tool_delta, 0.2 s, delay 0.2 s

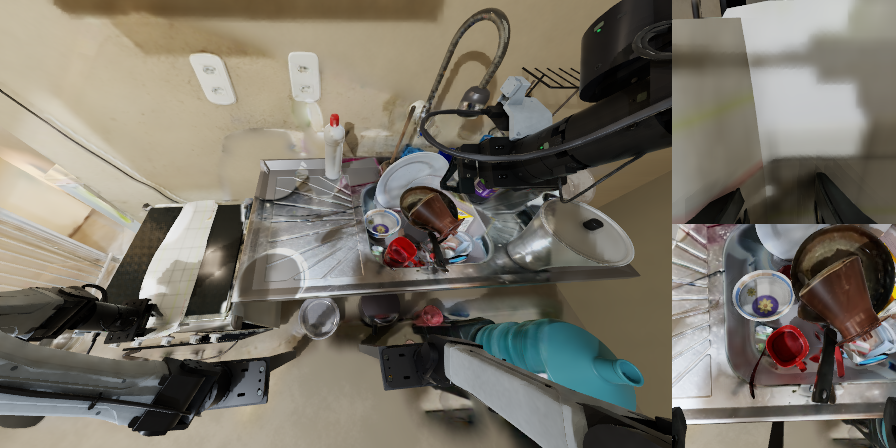R 246 232 234, -5 89 46, 100 1 8, 98. L -520 647 44, 4 100 -1, -10 2 100, 35. Camera 550, 3 85 53, 100 -3 0

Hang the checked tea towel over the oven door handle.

R500500500 L505504501499503500499
